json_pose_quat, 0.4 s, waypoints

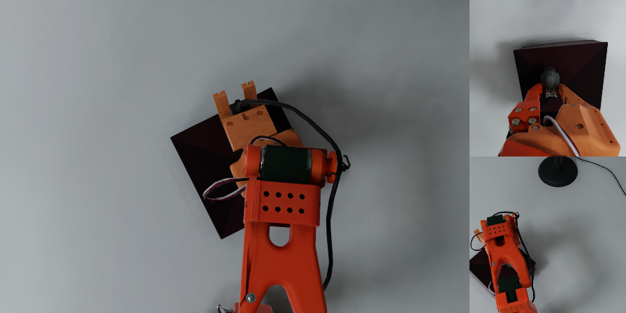R 194 -16 80, -1 1 -100, -40 92 1, 20. Camera 190 33 606, 2 -2 -100, 2 -100 2
{"arm": {"position": [0.194, -0.016, 0.080], "rotation": [0.006, 0.202, -0.979, -0.004], "gripper": 0.020}}

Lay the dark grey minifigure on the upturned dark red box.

{"arm": {"position": [0.196, -0.002, 0.073], "rotation": [-0.002, 0.220, -0.976, -0.002], "gripper": 0.005}}
